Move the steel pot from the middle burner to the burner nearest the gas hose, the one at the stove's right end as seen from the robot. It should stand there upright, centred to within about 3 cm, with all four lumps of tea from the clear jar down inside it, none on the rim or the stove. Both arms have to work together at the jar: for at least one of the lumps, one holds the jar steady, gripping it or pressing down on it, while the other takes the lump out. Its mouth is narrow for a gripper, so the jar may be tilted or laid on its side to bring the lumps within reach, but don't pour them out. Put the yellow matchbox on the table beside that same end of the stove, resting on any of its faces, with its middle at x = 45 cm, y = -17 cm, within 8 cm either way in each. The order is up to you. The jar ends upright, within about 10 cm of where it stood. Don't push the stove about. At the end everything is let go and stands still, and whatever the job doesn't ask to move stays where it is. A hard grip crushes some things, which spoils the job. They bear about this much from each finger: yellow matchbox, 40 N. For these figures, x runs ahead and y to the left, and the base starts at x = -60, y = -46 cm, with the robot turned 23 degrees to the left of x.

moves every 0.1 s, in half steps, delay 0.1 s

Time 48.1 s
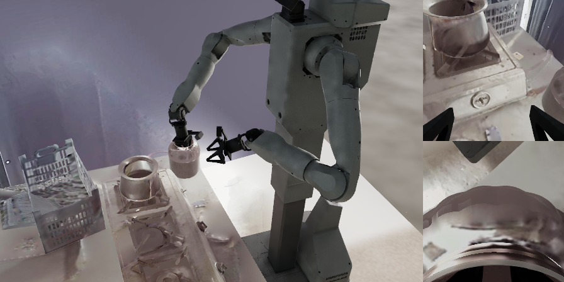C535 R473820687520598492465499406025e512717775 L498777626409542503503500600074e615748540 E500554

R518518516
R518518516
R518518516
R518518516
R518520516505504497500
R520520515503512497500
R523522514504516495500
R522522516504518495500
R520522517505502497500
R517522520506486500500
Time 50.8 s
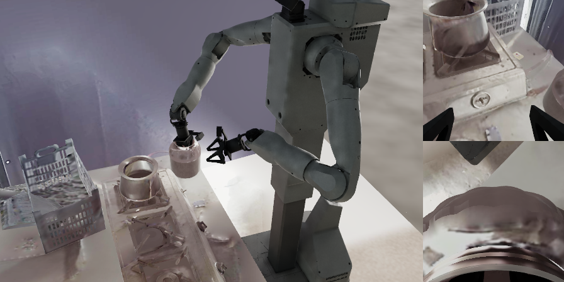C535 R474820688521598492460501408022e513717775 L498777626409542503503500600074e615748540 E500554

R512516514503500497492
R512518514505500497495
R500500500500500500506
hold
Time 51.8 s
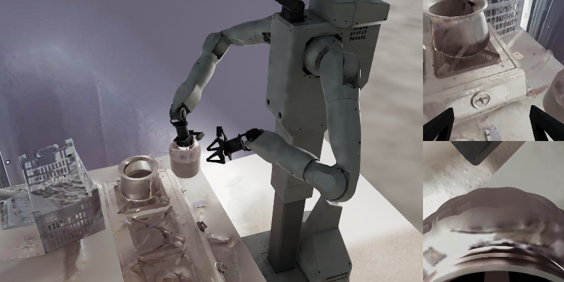C535 R475820688521597493460502408022e513717775 L498777626409542503503500600074e615748540 E500554

R482426505498510499500
R473412498494518500500
R470402494491528501500
R475402494492536499500
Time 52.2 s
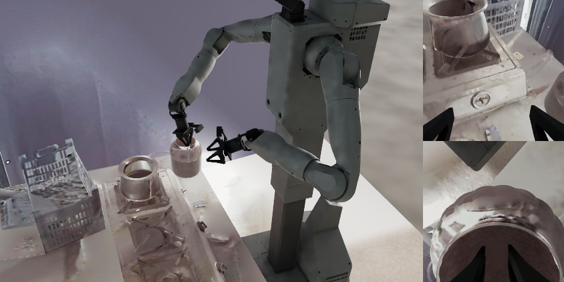C535 R474807689523597490452502412022e514712779 L498777626409542503503500600074e616748540 E500554

R475412481492538498500
R467422466492536498500
R462442448492530498500e490512484
R462454435492526499500e484522472
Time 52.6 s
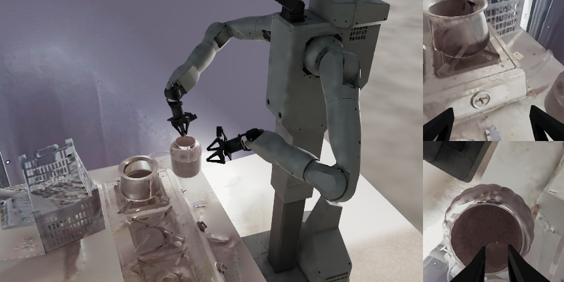C535 R469791685522596480431501428022e514708783 L498777626409542503503500600074e615748540 E500554

R466466424492526499500
R477482434496524494500
R470474431493524496500
R460468428492524499500
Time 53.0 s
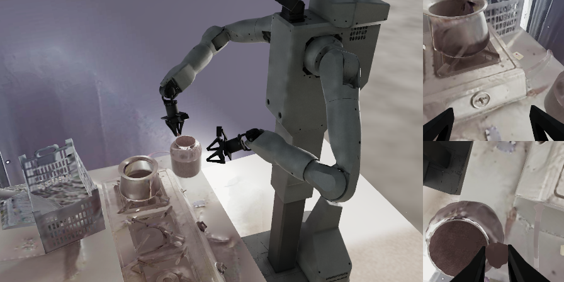C535 R463785673520594473419500442022e511711777 L498777626409542503503500600074e615748540 E500554

R460466430492524499500
R462468429494526498500
R460468428494524498500
R457466425492522499500
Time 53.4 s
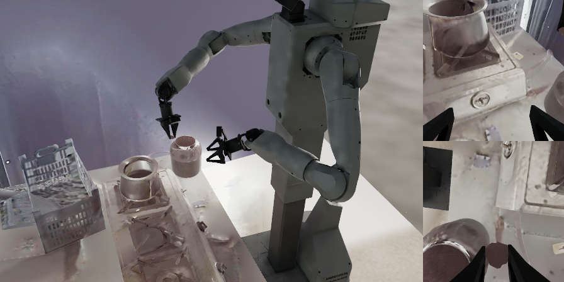C535 R457781661517593467409501458022e507714769 L498777626409542503503500600074e615748540 E500554

R457468425491518501500e480526445
R458472428494516500500e481526443
R463478427494514500500
R465484426496512501500
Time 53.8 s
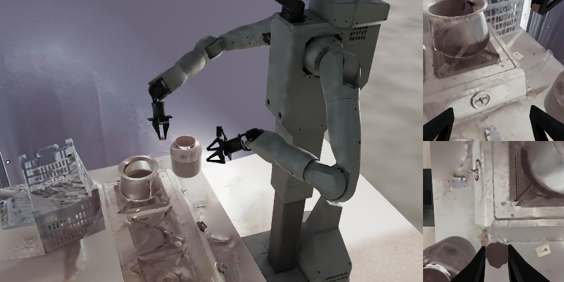C535 R448774648511591461405499470022e503718759 L498777626409542503503500600074e615748540 E500554

R463484425496510501500
R457480425495508503500
R454478422494506504500
R453478424494504504500
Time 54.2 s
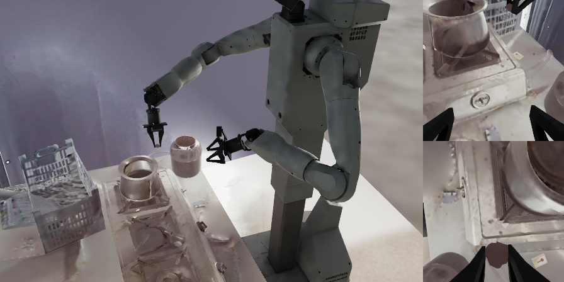C535 R443776636510591459403500477022e499721747 L498777626409542503503500600074e615748540 E500554

R455482424495502503500
R457486427495500503500
R470484450
R475484454496500505500
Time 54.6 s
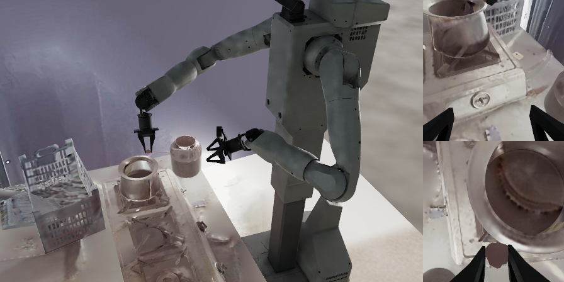C535 R435774623508590457402499479022e495721734 L498777626409542503503500600074e615748540 E500554

R474488458
R471490461
R481486462
R483484469
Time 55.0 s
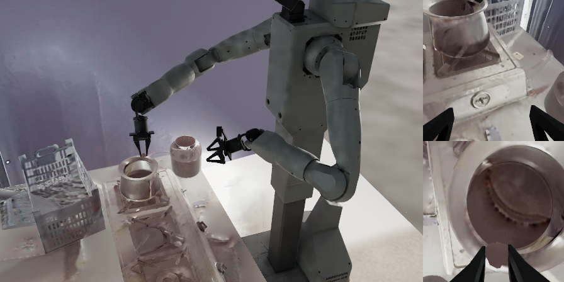C535 R431774617507590457402498479022e494721727 L498777626409542503503500600074e615748540 E500554

R481488475497500503500
R482490479e499504479
R485488480
R489488477
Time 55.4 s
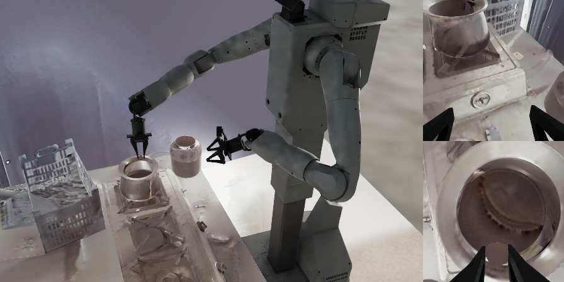C535 R429774613506590457402497479022e493720722 L498777626409542503503500600074e615748540 E500554

R490490480
R487490481497500501500
R489488484
R491488489
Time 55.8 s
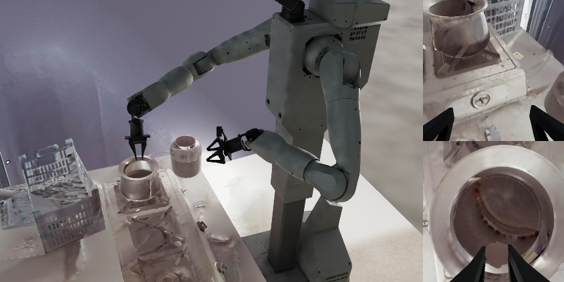C535 R428774610506590456402497479022e493721719 L498777626409542503503500600074e615748540 E500554

R494488494
R493488496
R493488496
R495490496
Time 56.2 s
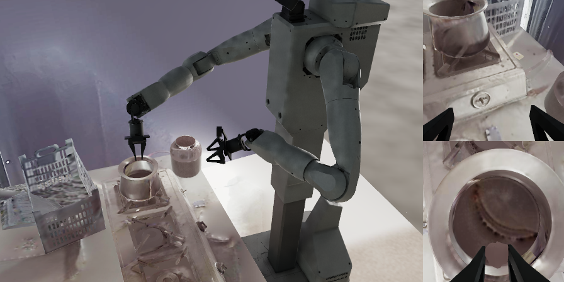C535 R427773610506589456402497479022e493720718 L498777626409542503503500600074e615748540 E500554

R497496497
hold
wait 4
R503520484
R503536472
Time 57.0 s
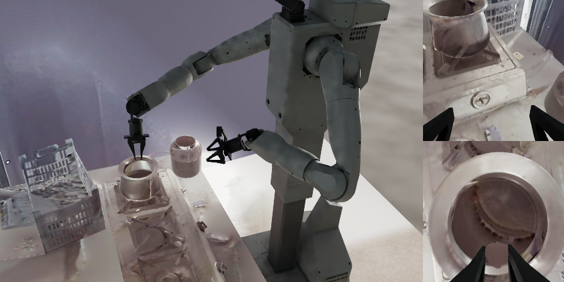C535 R427772609506589455402496479022e492720717 L498777626409542503503500600074e615748540 E500554

R507548460
R511550455
R511556461
R511560468
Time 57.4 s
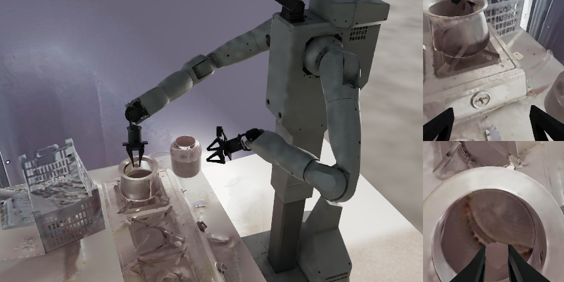C535 R426778602505589455402495479022e493722710 L498777626409542503503500600074e615748540 E500554

R507542484
R506536487
R504534487
R500538487
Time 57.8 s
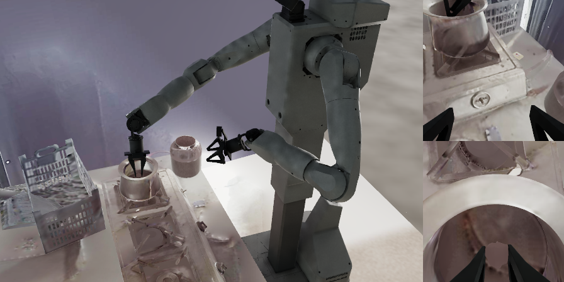C535 R427786598506589455402496479022e495724704 L498777626409542503503500600074e615748540 E500554

R506528487
R508522490
R504520493
R502522494
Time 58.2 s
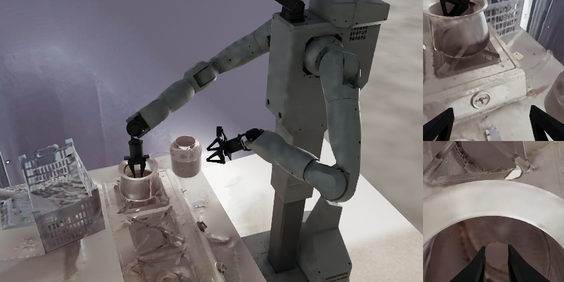C535 R427789596506589455402496479022e496725700 L498777626409542503503500600074e615748540 E500554

R504524495
R504524493
R504522493
R504520495
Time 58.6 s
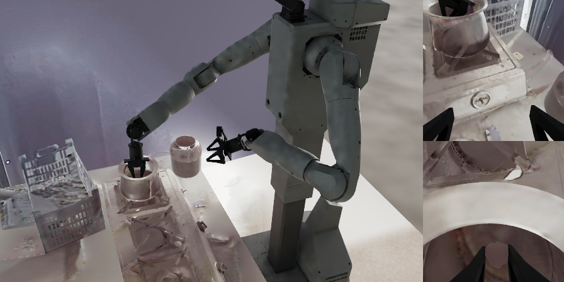C535 R427792594505589455402496479022e497725698 L498777626409542503503500600074e615748540 E500554

R505514497
R502510501
R501508503
R501508503
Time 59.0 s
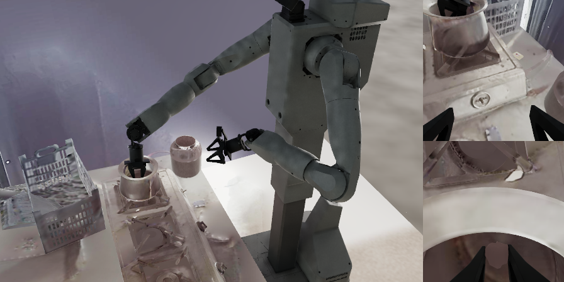C535 R427794594505589455402496479022e497726697 L498777626409542503503500600074e615748540 E500554

R502508501
R502508501
R502506501
R502506501
R502504501
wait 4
R499504502500500500490 L493512527501504504500
R500506500 L487522553502508507500
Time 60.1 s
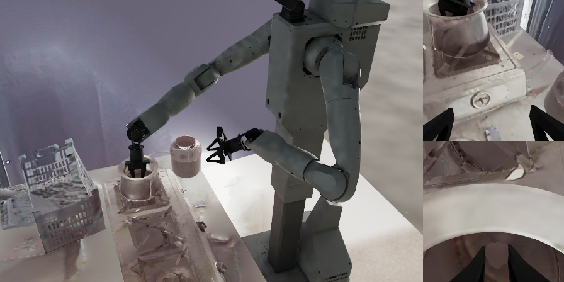C535 R428794594506589455402496479022e497726697 L497777626409541503503500600074e615749541 E500554

R500506500 L483528572501512509500e500550559
R500506500 L482526574501512509500e507554568
R500506500 L488532570502508507500
R500508500 L494540578505510504500
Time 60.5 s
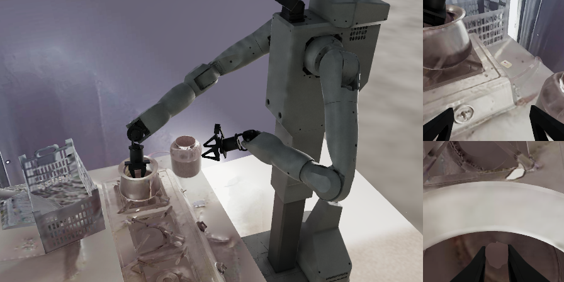C535 R428794594506589455402496479022e498726697 L494781638407534510511501599074e614755550 E500554

R501508498500500500514 L483530570504510508500
R501506498500500500513 L478524567503510509500e498538563
R501504496498500499510 L478524567501510509496e502540566
R503502497 L485528571502508507500
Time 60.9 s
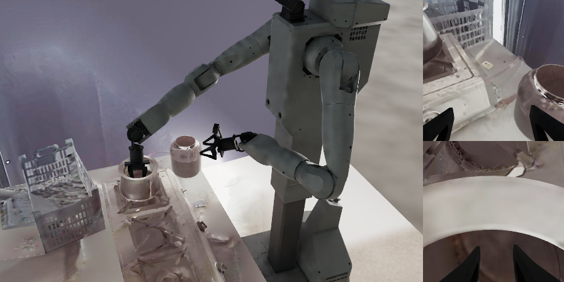C535 R428795594505589455402496480033e498726697 L490786651406529517518501598073e612761559 E500554

R503504499 L493536580503510505500
L483526570502508507500
R498478512 L476520566502506507500e483526560
R496452524 L473516569502506507500e482524561
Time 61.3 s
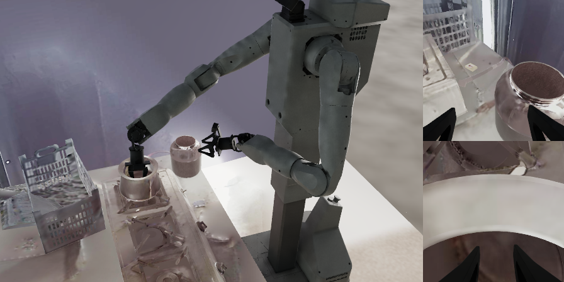C535 R428796594506589455402496479033e498726698 L489793666406526523524500597070e609766570 E500554

R492436537 L478514567502504507500
R484434549 L487518565501506504500
R482442542 L488514549
R488442538 L484510541501504503500
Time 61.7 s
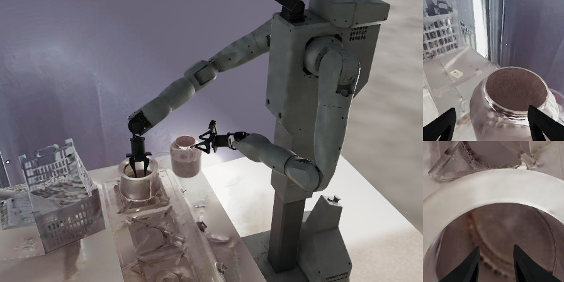C535 R429786600507589455402496479033e496725706 L485796678406523527527500596070e606770580 E500554

R493440542 L480506542
R500446534 L482508534
R501458547 L493504521
R508464559502502501500 L499500508
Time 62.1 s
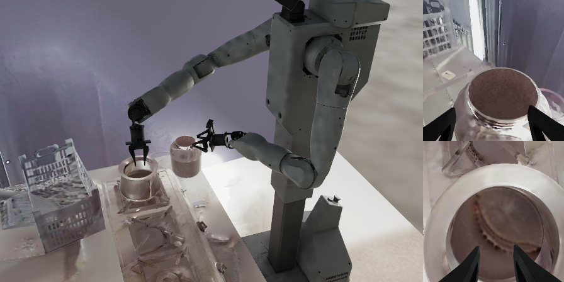C535 R429776605506589455402496478033e493722716 L483798684407522528529500596070e603771586 E500554

R521476570
R524490575503500499500
R532504576
R536512575505500497500
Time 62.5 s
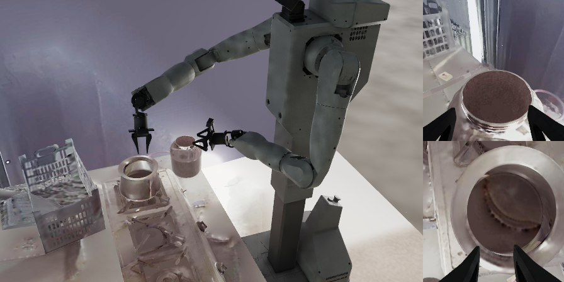C535 R432769617506589455403495478033e494720729 L483797685407521528529500596070e602771587 E500554

R539512574
R538508571503500497500e526514569
R535508573e528512568
R534514574503500497500
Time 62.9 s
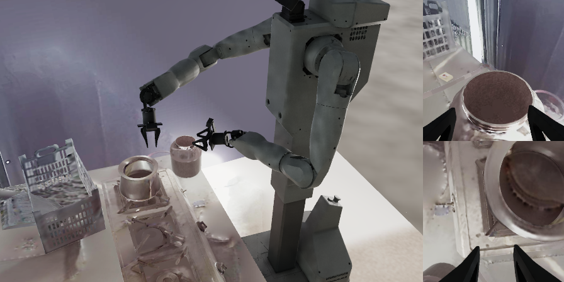C535 R440770629508590456403497477033e498722742 L482797685406521528529500596070e602771586 E500554

R534514576
R533512574505502497500
R534516574
R531514573
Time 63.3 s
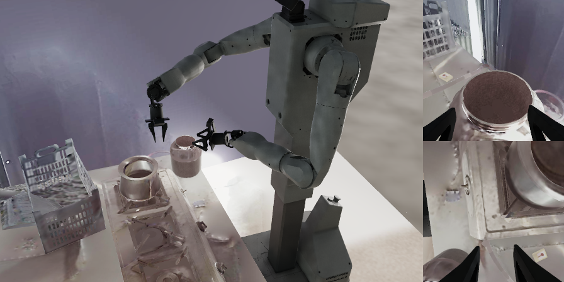C535 R447772643509591459403499477033e503722755 L482797685406521528529500596070e602771586 E500554

R528516575504504499500
R530520575504504499500
R529520573504504499500
R529520573
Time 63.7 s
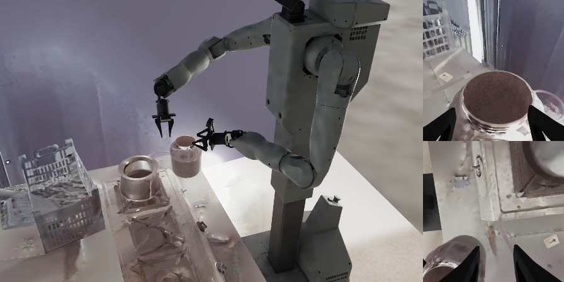C535 R453775656509591460402500479033e509720767 L482797685406521528529500596070e602771586 E500554

R528522575504504501500
R528522575504504501500
R530524575504504499500
R528524575504504499500
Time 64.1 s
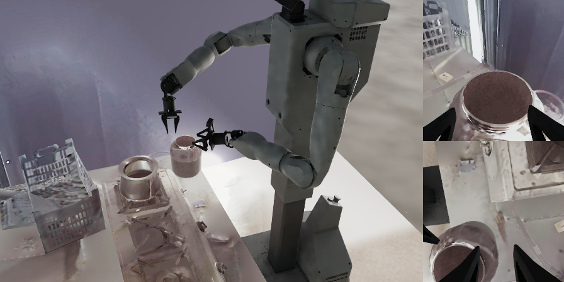C535 R458778669507592462402500481033e516717778 L482797685406521528529500596070e602771586 E500554

R529522573
R529520573504504499500
R529522573506504500500
R528524570504504499500e542484545
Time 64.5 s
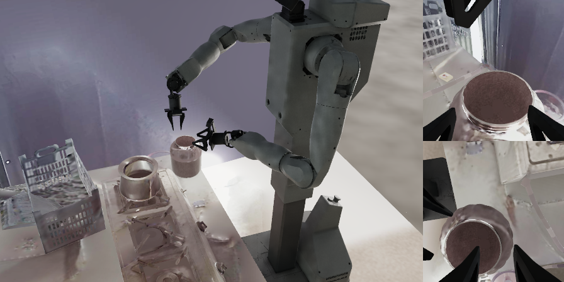C535 R463782682506593464401500484033e523714788 L482797685406521528529500596070e602771586 E500554

R519518546e530494529
R518528535
R518536529503500499500
R513530525
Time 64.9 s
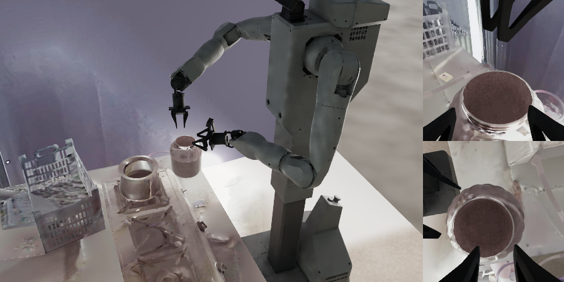C535 R466786691505594465401500485033e528711793 L482797685406521528529500596070e602771586 E500554

R510522522
R506522515
R501520504
R499522502
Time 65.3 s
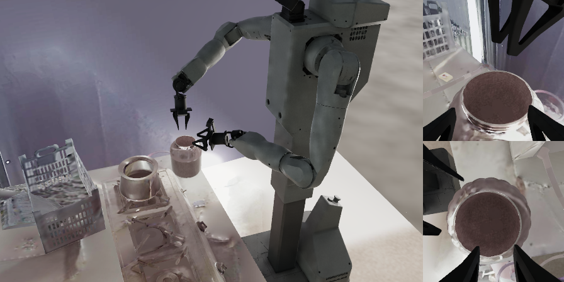C535 R467790693505594466401500485033e530711794 L482797685406521528529500596070e602771586 E500554

R499520502
R503518499
R502518501
R500520500
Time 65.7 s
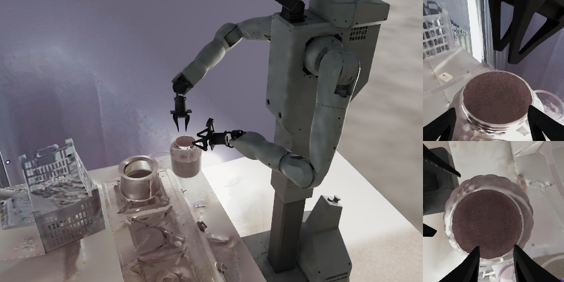C535 R467793694505594466401500486033e530712794 L482797685406521528529500596070e602771586 E500554

R500514500
R503508499
hold
hold
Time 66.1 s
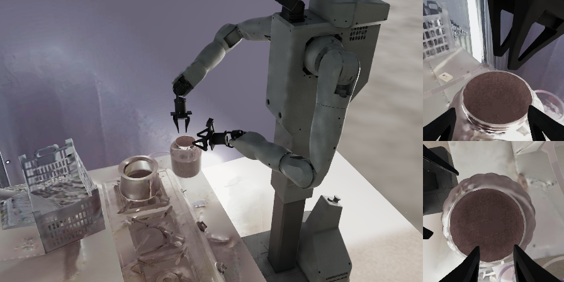C535 R467794694505594466401500486033e530714793 L482797685406521528529500596070e602771587 E500554

hold
R511520491513500506492 L501518504
R523538482525500513492 L501534509
R531546468523500514500 L503544511
R526544460515498513500 L503540511
R509544478509500511500 L503526511
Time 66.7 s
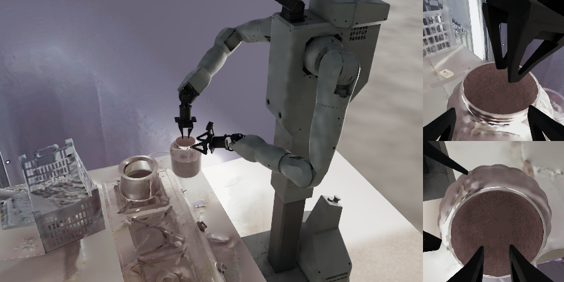C535 R472803692497598480401495486025e529717790 L482802685406521527528501596070e602771588 E500554

R498538487501502509500 L504520508
R497538495500502506500 L505516504
R501532498 L505514504
R499522497 L505516504
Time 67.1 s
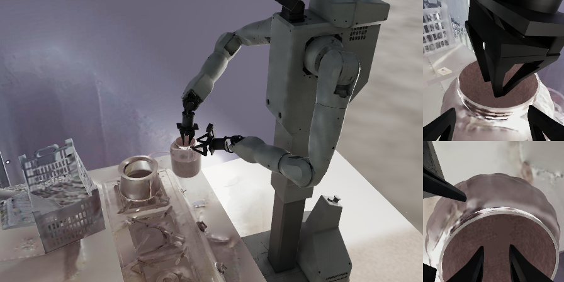C535 R471809689491598482402489486025e530722787 L482805686406521527528501596070e602771589 E500554

R497516495499500502500 L507520504
R499512497 L507516504
R502508501 L507516504
R502506501 L505518504
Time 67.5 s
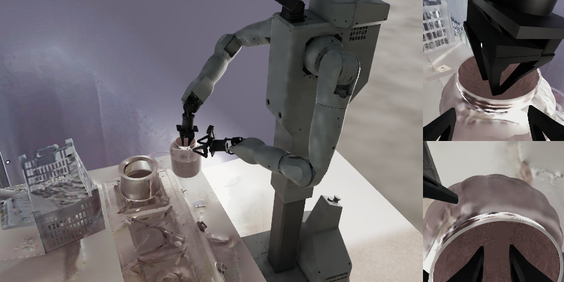C535 R471811688490598482402487486025e530723787 L483807685406521528528501596070e602772589 E500554

L505516504
L507518504
L507522504
L508524502
